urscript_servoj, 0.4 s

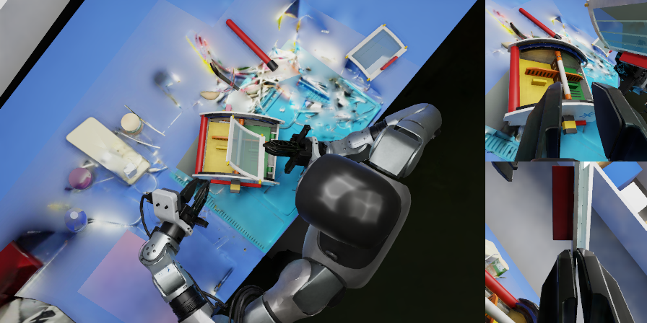R joints -2 -43 49 -21 -46 -1 -51, 207 -58 171, 77 48 41, -4 -61 79, 3. L joints -51 73 -33 1 -75 35 -59, 275 86 186, 9 -95 -30, -88 -21 43, 22. Camera 130 154 1206, 10 -15 -98, -84 -55 0
servoj([-0.0386, -0.7535, 0.8542, -0.3752, -0.8036, -0.0142, -0.8842]) # right
rq_move(246) # right
servoj([-0.8894, 1.2758, -0.5761, 0.0110, -1.3012, 0.6043, -1.0315]) # left
rq_move(187) # left

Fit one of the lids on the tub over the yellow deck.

servoj([-0.0528, -0.7484, 0.8478, -0.3727, -0.8017, -0.0157, -0.8844]) # right
rq_move(255) # right
servoj([-0.5655, 1.2602, -0.4699, -0.1337, -1.2617, 0.1614, -0.9672]) # left
rq_move(183) # left
